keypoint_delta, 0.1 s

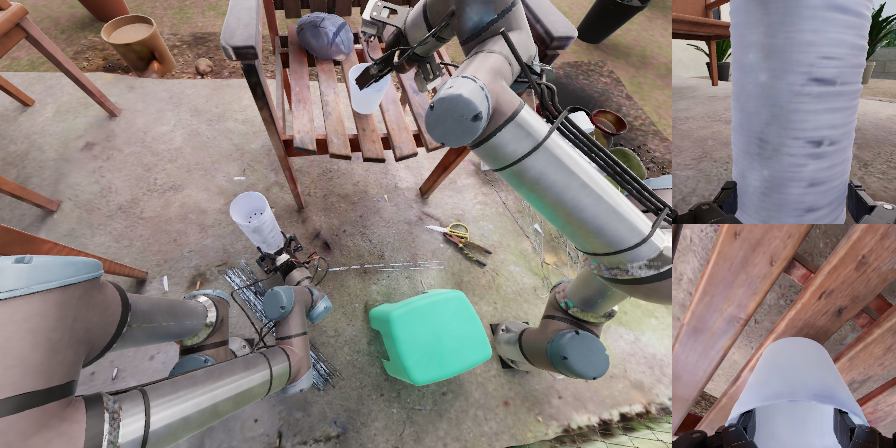R 90 364 531, -39 81 44, -75 -1 -66, 65. L -210 729 235, -59 28 76, 79 0 62, 88. Camera 844, 2 93 38, 100 -3 0

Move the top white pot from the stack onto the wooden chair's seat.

R498506499517501515483500485 L500500500501500500500500500
